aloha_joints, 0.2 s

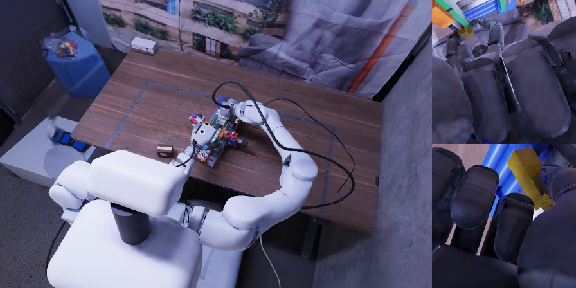R joints 7 -38 -75 -84 -73 34 15, 642 -32 98, 55 -24 -80, -40 -92 -1, 9, tips -44 -155 234, -43 -172 236, -19 -136 143, 4 -133 146, 21 -137 140. L joints 69 13 42 -115 100 30 -8, 494 -9 122, 55 0 -84, 82 22 53, 63, tips -89 129 217, -89 205 217, -35 142 113, -14 142 110, 7 145 107. Camera -170 -242 1221, 48 18 -86, 34 -94 0
[1.198, 0.220, 0.735, -2.006, 1.748, 0.529, -0.142, 0.67, -0.089, 0.129, 0.217, -0.089, 0.205, 0.217, -0.035, 0.142, 0.113, -0.014, 0.142, 0.110, 0.007, 0.145, 0.107, 0.129, -0.671, -1.305, -1.458, -1.267, 0.597, 0.258, 0.10, -0.044, -0.155, 0.234, -0.043, -0.172, 0.236, -0.019, -0.136, 0.143, 0.004, -0.133, 0.146, 0.021, -0.137, 0.140]

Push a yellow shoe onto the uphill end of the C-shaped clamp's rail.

[1.198, 0.220, 0.735, -2.006, 1.748, 0.529, -0.142, 0.71, -0.089, 0.129, 0.217, -0.089, 0.205, 0.217, -0.035, 0.142, 0.114, -0.014, 0.142, 0.110, 0.007, 0.145, 0.107, 0.126, -0.676, -1.303, -1.470, -1.262, 0.597, 0.263, 0.00, -0.044, -0.155, 0.235, -0.043, -0.172, 0.236, -0.019, -0.135, 0.144, 0.004, -0.133, 0.146, 0.021, -0.137, 0.140]
